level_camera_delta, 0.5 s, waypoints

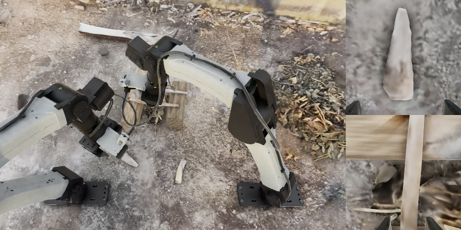R -79 600 368, -23 97 3, 14 1 99, 26. L -196 614 212, 21 97 -12, -51 1 -86, 59. Camera 711, -1 89 46, 100 1 0

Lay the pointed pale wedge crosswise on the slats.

R561411485504532503523 L514579495500499500501
